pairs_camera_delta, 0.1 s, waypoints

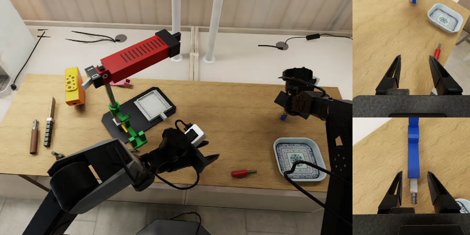R 402 -39 818, 39 -1 92, 79 52 -33, 42. L 104 98 709, 79 -12 60, 53 61 -59, 49. Camera 774, 0 -53 -85

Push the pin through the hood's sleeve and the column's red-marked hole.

R: position x=+0 y=+0 z=-1 rotation rx=+0.4 ry=+0.2 rz=+0.0 grip=+1 | L: position x=+17 y=+22 z=+5 rotation rx=+2.7 ry=+2.1 rz=+8.7 grip=-1
